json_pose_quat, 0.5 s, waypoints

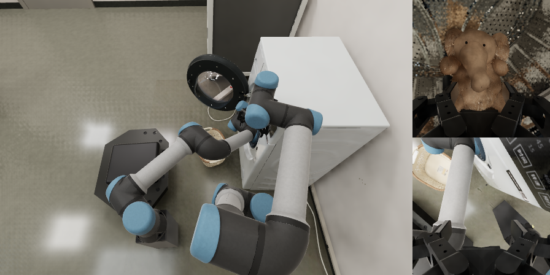R 319 -242 747, -4 1 -100, -66 -75 2, 85. L 553 -507 375, -36 -78 -50, -91 42 1, 64. Camera -167 -11 1503, 52 -3 -85, -7 -100 -1
{"right": {"position": [0.319, -0.242, 0.747], "rotation": [0.002, 0.937, -0.350, -0.021], "gripper": 0.085}, "left": {"position": [0.553, -0.507, 0.375], "rotation": [0.422, 0.471, -0.728, 0.266], "gripper": 0.064}}

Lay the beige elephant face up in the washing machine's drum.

{"left": {"position": [0.545, -0.301, 0.421], "rotation": [0.387, 0.522, -0.703, 0.290]}}
